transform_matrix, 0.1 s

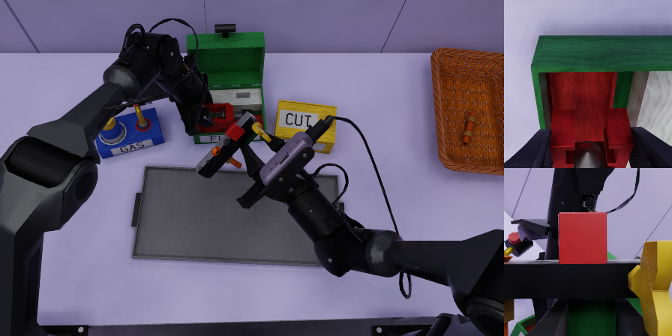R 320 -30 221, 80 59 -11, 56 -67 48, 26. L 450 54 80, 3 -33 -94, 100 6 1, 44. Camera -4 -6 855, 39 -4 -92, -1 -100 4
right matrix: -0.213 0.562 0.799 0.320 0.444 -0.673 0.591 -0.030 0.870 0.481 -0.106 0.221; gripper: 0.026
left matrix: -0.051 0.998 0.026 0.450 0.941 0.057 -0.334 0.054 -0.334 0.007 -0.942 0.080; gripper: 0.044

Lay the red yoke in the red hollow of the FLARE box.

right matrix: -0.254 0.531 0.808 0.324 0.467 -0.664 0.584 -0.039 0.847 0.526 -0.079 0.232; gripper: 0.001
left matrix: -0.054 0.998 0.022 0.449 0.942 0.059 -0.331 0.056 -0.332 0.003 -0.943 0.077; gripper: 0.000
